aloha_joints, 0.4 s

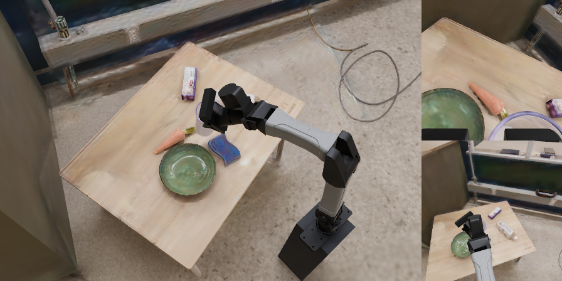R joints 12 98 88 -27 -14 -24, 464 126 209, 71 40 -58, 60 -78 19, 5. Camera -65 576 1311, 37 -33 -87, -66 -75 0
[0.215, 1.714, 1.544, -0.471, -0.247, -0.414, 0.06]

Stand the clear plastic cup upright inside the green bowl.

[0.449, 1.870, 1.774, -0.725, -0.235, -0.382, 0.00]
